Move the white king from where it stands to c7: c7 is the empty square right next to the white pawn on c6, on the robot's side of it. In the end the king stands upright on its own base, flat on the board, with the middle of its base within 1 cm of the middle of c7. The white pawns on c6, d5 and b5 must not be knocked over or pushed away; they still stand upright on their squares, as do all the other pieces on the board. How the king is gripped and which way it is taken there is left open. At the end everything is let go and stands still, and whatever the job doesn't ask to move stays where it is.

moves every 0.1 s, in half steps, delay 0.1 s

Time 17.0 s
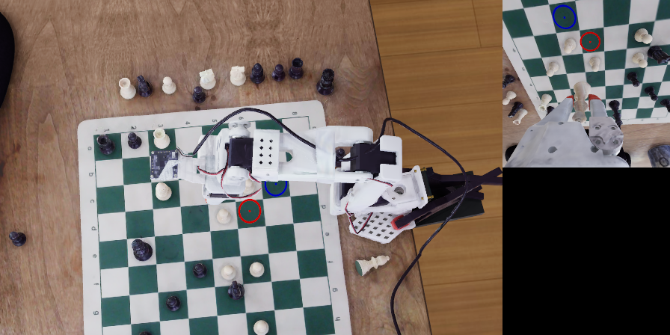C574 R486747310476597503503497600016

R539498511500510502500
R539498511500510502500
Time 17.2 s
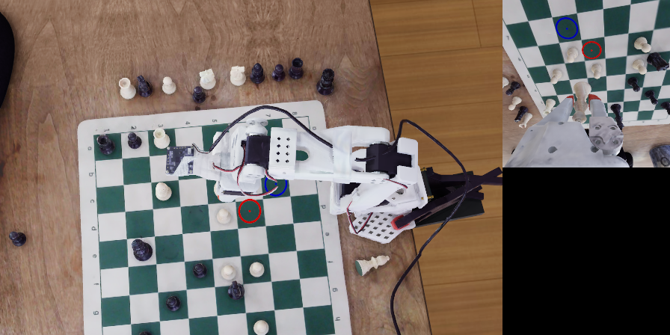C574 R490746311475597504505497600016

R537498511500510500500
R537498511500510500500
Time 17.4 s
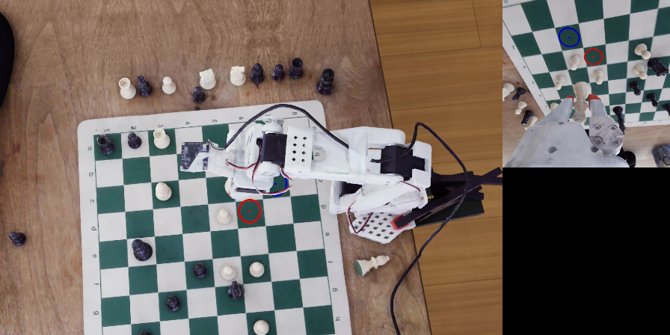C574 R493746312474596505508498600016

R535498511500512500500
R533498510500512500500
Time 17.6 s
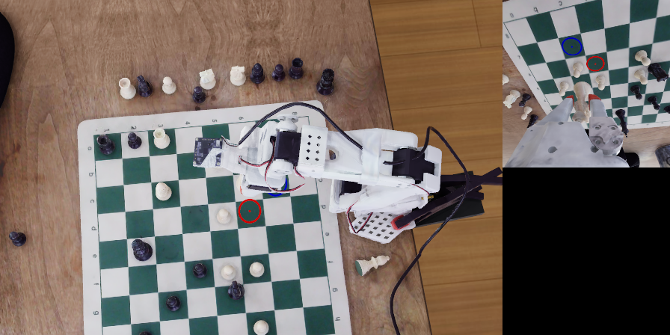C574 R497746313474596505511498599016

R529504510500512500500
R529508508500512500500
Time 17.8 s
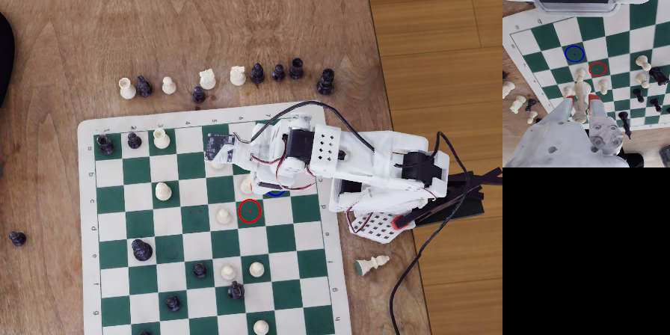C574 R500746314474596506515498599016

R525514507498512498500
R519518507500510500500
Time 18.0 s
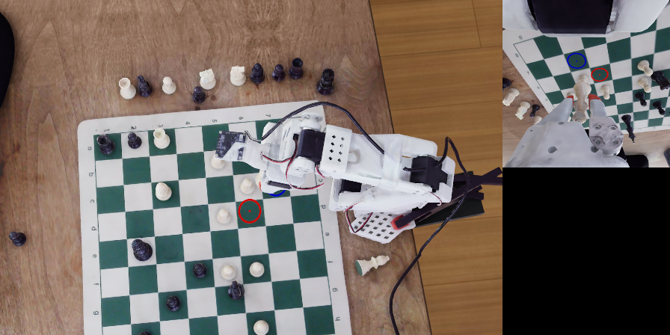C574 R503748314474596507518498598016

R513520506500508500500
R507520505500506500500
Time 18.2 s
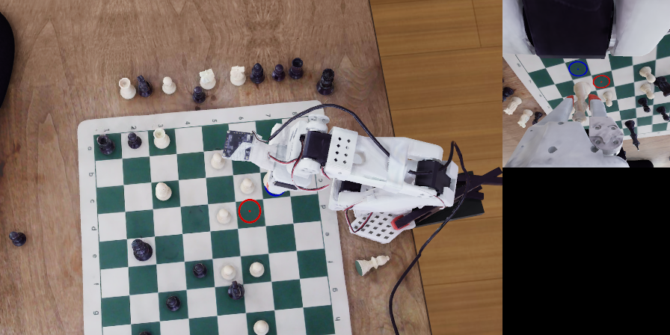C574 R505750314476597507520498598016

R501520504
R499520504
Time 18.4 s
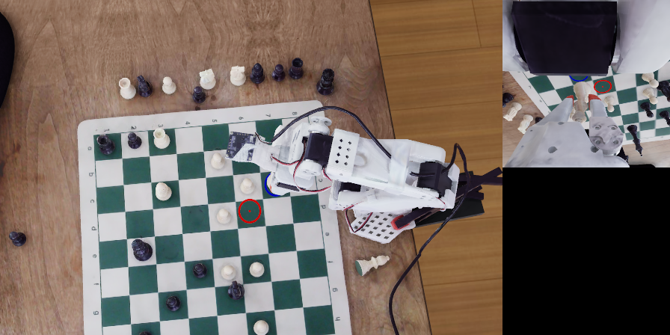C574 R506752315477597507521498598016

R499510504
R499510504
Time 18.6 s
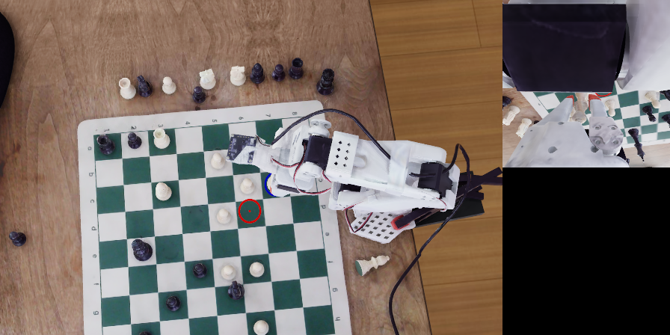C574 R506755315477597507521498598016

R497512504
R498512502
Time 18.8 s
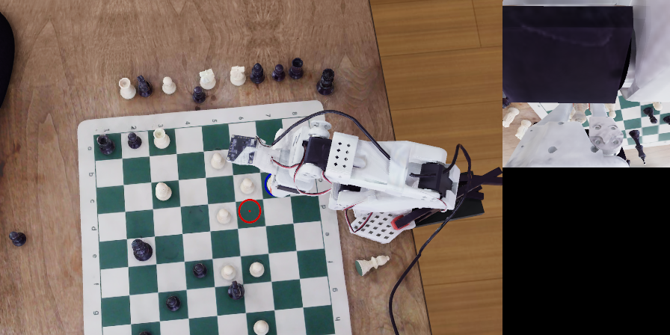C574 R506756315477597507522498598016

R498506502
R499504504
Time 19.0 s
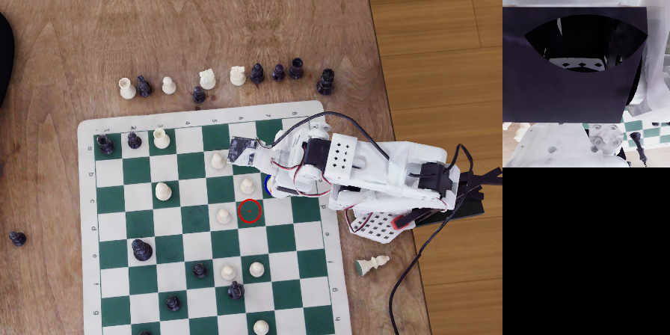C574 R506757315477597507522498598016

R499506504
R498508502
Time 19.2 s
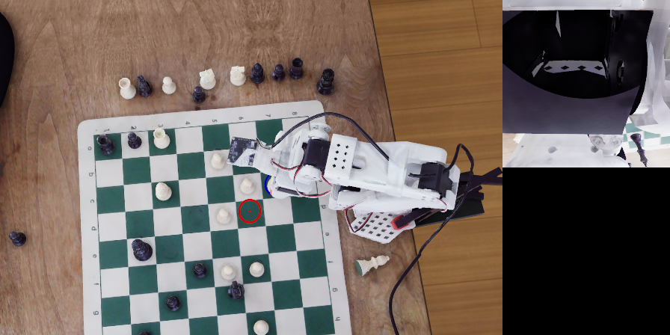C574 R506758315477597507522498598016

R497508504
R497506504
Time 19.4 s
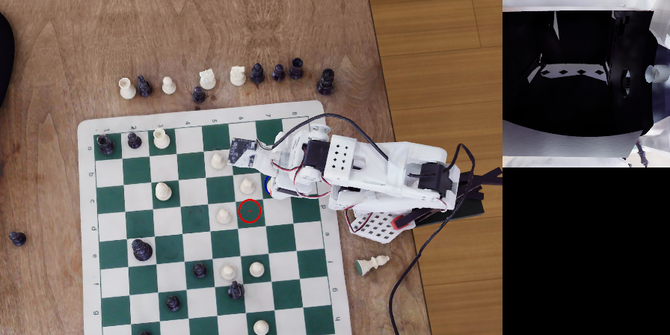C574 R506759315476597507522498598016

hold
hold
